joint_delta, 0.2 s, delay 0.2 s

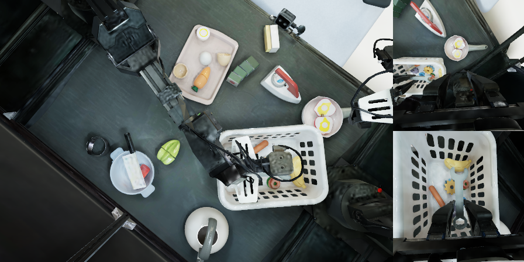R joints -16 56 -56 24 63 -65, 101 202 81, -23 52 -83, 73 65 20, 20. L joints -37 -22 29 0 84 6, -135 289 190, 1 1 -100, -72 69 0, 41. Camera 159 42 757, -7 -5 -100, -62 78 0

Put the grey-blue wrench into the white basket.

R505493499502494501480 L500500500500500500499
